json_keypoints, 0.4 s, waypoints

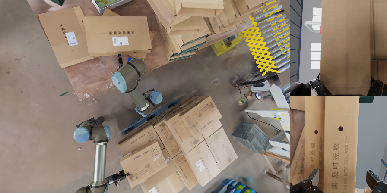R 459 -197 479, 96 -28 -9, 9 -1 100, 88. L -640 217 115, -15 -99 -2, -1 2 -100, 74. Camera 79 -13 1509, -3 -22 -97, -43 -88 21
{"right": {"points": [343.8, -163.3, 489.7, 453.8, -196.3, 425.5, 463.4, -197.4, 532.6]}, "left": {"points": [-622.3, 335.8, 117.2, -640.3, 218.2, 67.6, -639.7, 216.1, 161.8]}}

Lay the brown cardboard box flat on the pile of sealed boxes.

{"right": {"points": [345.4, -162.9, 479.3, 455.6, -196.3, 416.0, 464.1, -198.6, 523.0]}, "left": {"points": [-620.2, 336.6, 107.1, -637.8, 217.8, 53.5, -638.0, 218.1, 161.1]}}
